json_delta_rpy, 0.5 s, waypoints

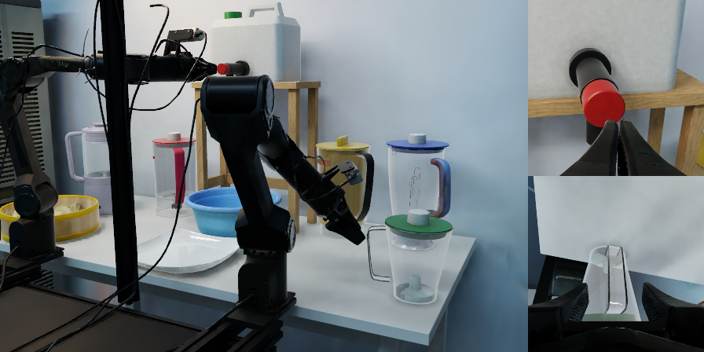R 149 -412 123, 31 -62 -72, 91 42 2, 59. L 311 16 436, 97 -23 0, -23 -97 0, 0. Camera -817 -725 421, 87 46 -18, 47 -88 -1

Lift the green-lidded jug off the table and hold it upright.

{"right": {"position": {"x": 16.9, "y": -31.1, "z": -32.2}, "rotation": {"roll": -0.6, "pitch": -0.4, "yaw": 0.3}, "grip": 0.59}, "left": {"position": {"x": 0.0, "y": -0.1, "z": 0.3}}}
